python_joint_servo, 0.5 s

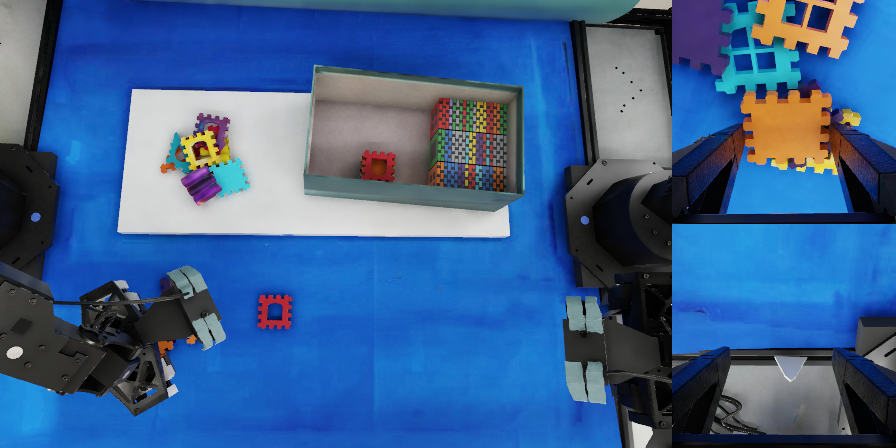R joints 51 -24 47 1 67 52, -162 -345 125, 0 -2 -100, 100 -1 0, 58. L joints -35 6 39 1 46 -64, -169 225 24, 2 2 -100, -87 -49 -3, 47. Camera -130 10 655, 20 -5 -98, 1 -100 6
right.servo_j([0.894, -0.420, 0.829, 0.017, 1.174, 0.904])
right.gripper.move(0.058)
left.servo_j([-0.611, 0.113, 0.683, 0.009, 0.801, -1.123])
left.gripper.move(0.047)

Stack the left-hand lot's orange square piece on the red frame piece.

left.servo_j([-0.609, 0.043, 0.644, 0.006, 0.886, -1.122])
left.gripper.move(0.040)
